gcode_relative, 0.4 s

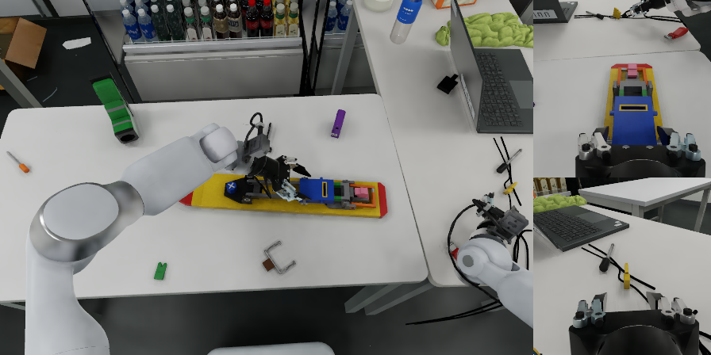R 536 -596 35, 64 -61 -47, -69 -72 -1, 56. L 578 -84 60, -6 -75 -65, -100 8 0, 68. Camera 168 37 896, 47 -1 -88, -3 -100 0

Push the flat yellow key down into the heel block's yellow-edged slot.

T1 G91 G1 X0.0 Y0.0 Z0.0 A0.0 B0.0 C0.0 S54.7
T2 G91 G1 X0.4 Y1.5 Z1.5 A0.0 B0.0 C0.0 S67.0
